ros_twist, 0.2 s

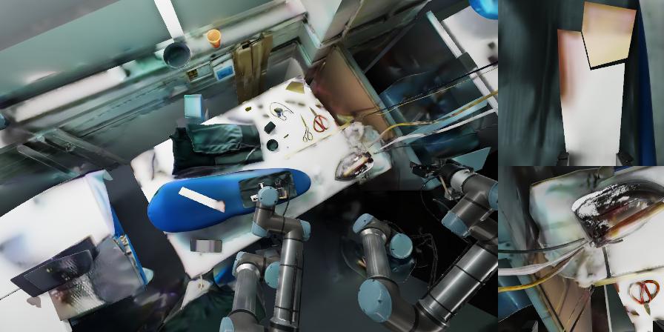R 375 -367 426, 49 -2 -87, 0 100 -2, 88. L 372 286 171, -1 2 -100, -100 1 1, 39. Camera 391 354 1364, 12 -3 -99, -22 -98 0

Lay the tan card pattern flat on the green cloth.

right_twist: {linear: {x: 0.000, y: 0.000, z: 0.000}, angular: {x: 0.00, y: 0.00, z: 0.00}}
right_gripper: {position: 0.088}
left_twist: {linear: {x: 0.000, y: 0.000, z: -0.004}, angular: {x: -0.01, y: 0.00, z: 0.00}}
left_gripper: {position: 0.020}
